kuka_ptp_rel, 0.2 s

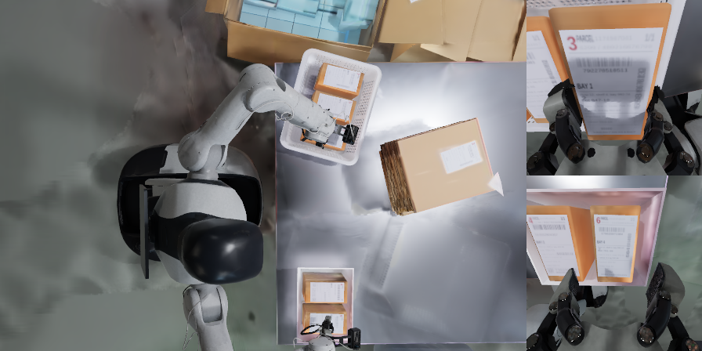R joints 72 -42 -90 -102 43 11 41, 428 -420 232, 26 0 -96, -1 -100 0, 99. L joints -49 -50 75 -105 -39 7 -29, 426 314 164, 21 -6 -98, -29 -96 0, 90. Camera 185 220 2000, 0 -3 -100, 100 -1 0

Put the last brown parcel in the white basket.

R: GRIP(98.2)
L: PTP_REL {A1 1.97, A2 -0.21, A3 -0.27, A4 0.70, A5 0.16, A6 0.01, A7 1.13}
L: GRIP(49.8)
